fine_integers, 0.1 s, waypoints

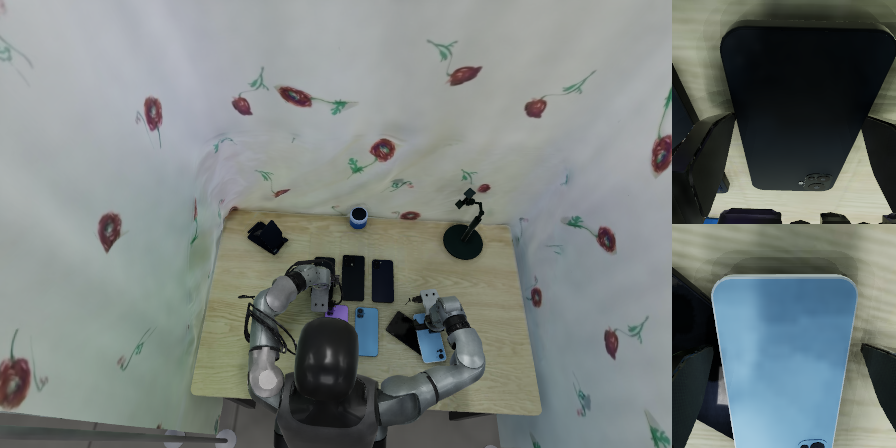R 249 -269 20, 8 1 -100, 20 -98 1, 81. L 355 60 14, 25 1 -97, -3 100 0, 69. Camera -86 -6 1206, 48 3 -87, 9 -100 1
24898,-26889,2036,31220,3197,1240,8144,35482,6039,1361,-429,28858,45,6943

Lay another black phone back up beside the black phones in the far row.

24753,-26741,1927,31224,3276,1161,4126,35560,6032,1425,-465,28817,73,8180
